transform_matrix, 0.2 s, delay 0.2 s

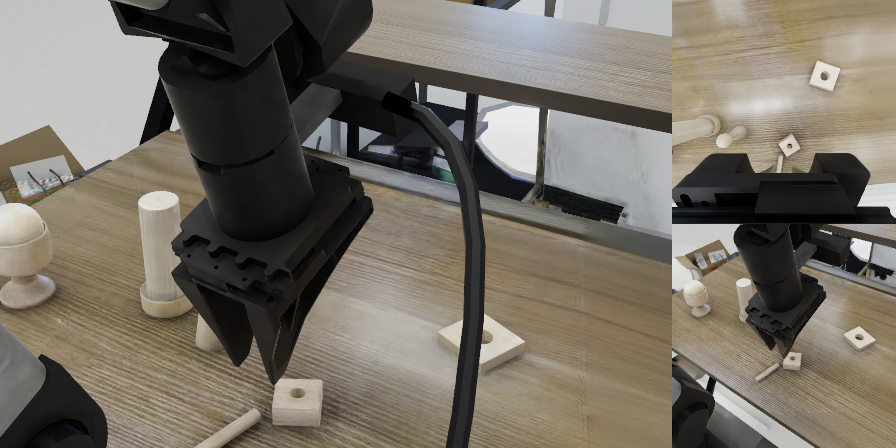R 187 -17 56, 30 -3 -95, -9 -100 0, 26. Camera -161 -277 402, 74 44 -51, 51 -86 0
matrix: 0.949 -0.088 0.304 0.187 -0.084 -0.996 -0.028 -0.017 0.305 0.001 -0.952 0.056; gripper: 0.026

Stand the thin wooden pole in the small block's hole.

matrix: 0.980 -0.175 -0.091 0.165 -0.173 -0.985 0.024 -0.008 -0.093 -0.008 -0.996 0.066; gripper: 0.025
